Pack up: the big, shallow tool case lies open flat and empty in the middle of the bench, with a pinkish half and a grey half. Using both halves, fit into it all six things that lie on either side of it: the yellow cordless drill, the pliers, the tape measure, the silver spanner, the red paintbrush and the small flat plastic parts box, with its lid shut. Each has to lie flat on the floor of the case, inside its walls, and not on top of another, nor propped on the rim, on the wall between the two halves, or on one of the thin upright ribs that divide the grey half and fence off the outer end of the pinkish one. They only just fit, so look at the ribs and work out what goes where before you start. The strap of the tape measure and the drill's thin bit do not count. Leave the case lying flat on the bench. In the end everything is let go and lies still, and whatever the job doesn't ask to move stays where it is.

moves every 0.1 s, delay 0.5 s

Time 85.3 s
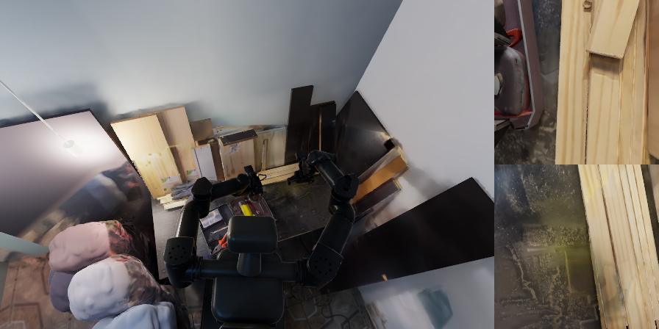C560 R586816398499600500600501509107e601727338 L522839389499600500595501531071e458749344

L493469487
L492471484
L490475481
L489478479
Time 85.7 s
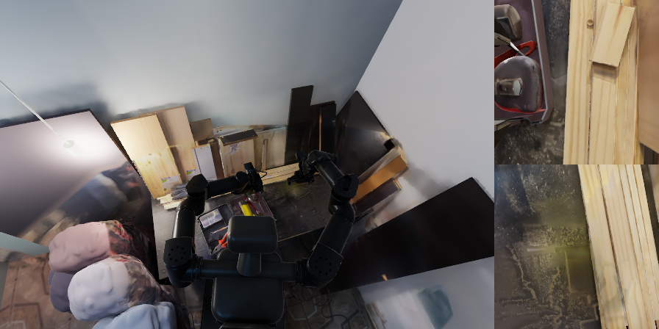C560 R586816398499600500600501509107e601727338 L521828389499600500595501531071e452746345

L493487486
L498495495
hold
hold
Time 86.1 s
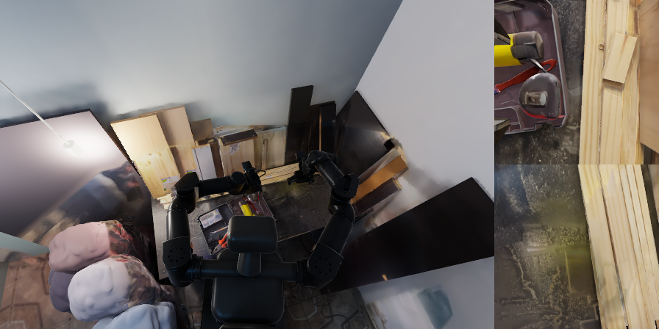C560 R586816398499600500600501509107e601727338 L517817382499600500595501531071e443743346

hold
hold
hold
hold
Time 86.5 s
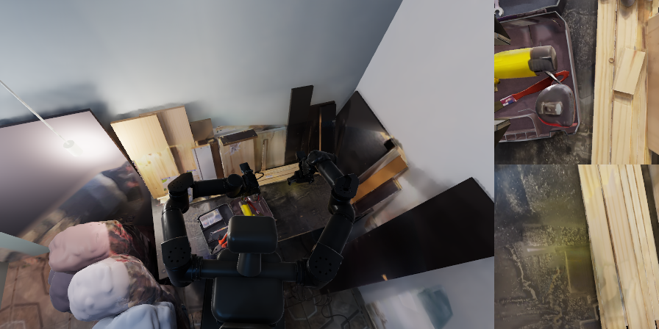C560 R586816398499600500600501509107e601727338 L516814379500600500595500531071e438742345

hold
hold
hold
hold
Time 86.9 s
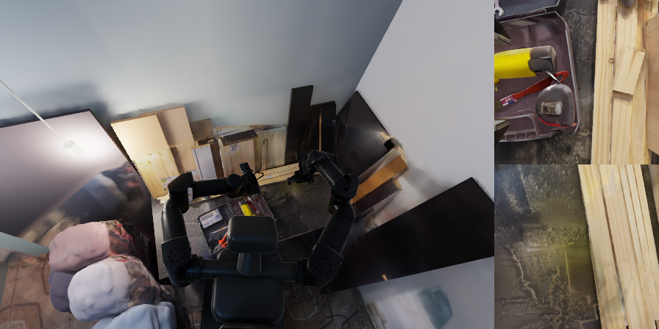C560 R586816398499600500600501509107e601727338 L516814379500600500595500531071e438742345

hold
hold
hold
hold
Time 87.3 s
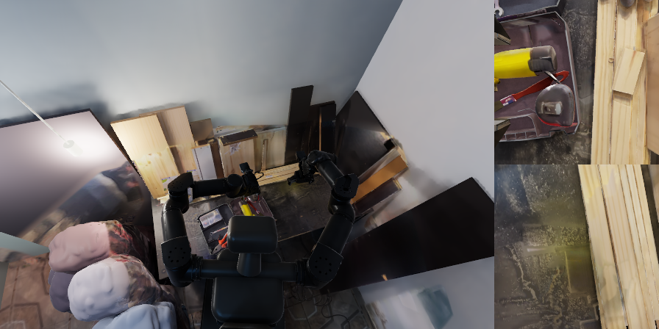C560 R586816398499600500600501509107e601727338 L516814379500600500595500531071e438742345

done
